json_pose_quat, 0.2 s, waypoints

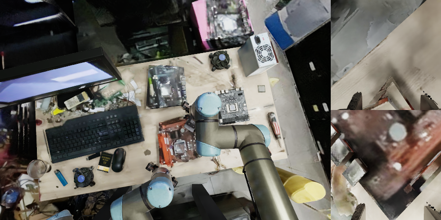R 586 -163 60, 0 0 -100, 53 85 0, 64. L 332 -15 63, 0 0 -100, 54 84 0, 64. Camera 505 -29 907, 12 0 -99, 0 -100 0
{"right": {"position": [0.586, -0.163, 0.060], "rotation": [0.000, 0.275, 0.961, -0.002], "gripper": 0.064}, "left": {"position": [0.332, -0.015, 0.063], "rotation": [0.001, 0.279, 0.960, 0.002], "gripper": 0.064}}

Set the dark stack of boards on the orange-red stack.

{"right": {"position": [0.587, -0.164, 0.077], "gripper": 0.082}, "left": {"position": [0.332, -0.014, 0.079], "rotation": [0.001, 0.279, 0.960, 0.003]}}
